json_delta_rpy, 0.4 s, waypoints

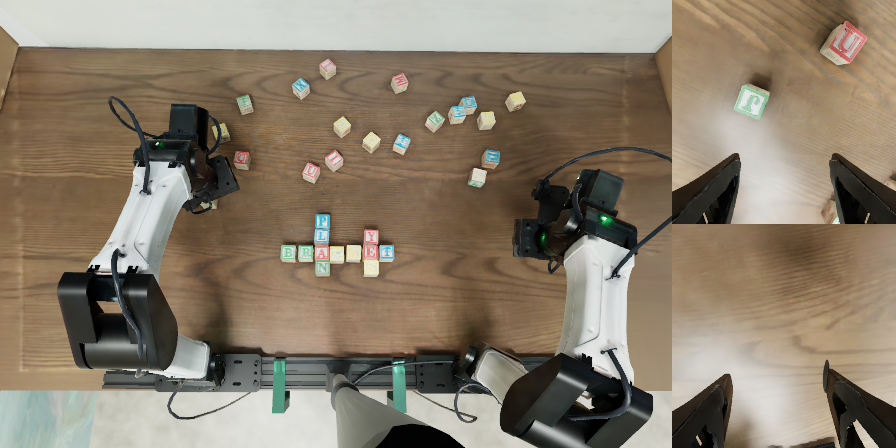R 242 -364 127, 22 -10 -97, -9 -99 9, 60. L 346 248 113, 21 1 -98, 40 -91 7, 59. Camera 29 18 909, 30 -1 -95, 1 -100 1

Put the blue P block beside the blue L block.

{"right": {"position": {"x": -0.1, "y": 0.0, "z": -0.2}}, "left": {"position": {"x": 1.1, "y": 4.8, "z": 11.5}, "rotation": {"roll": -0.4, "pitch": -2.0, "yaw": 0.0}, "grip": 0.60}}
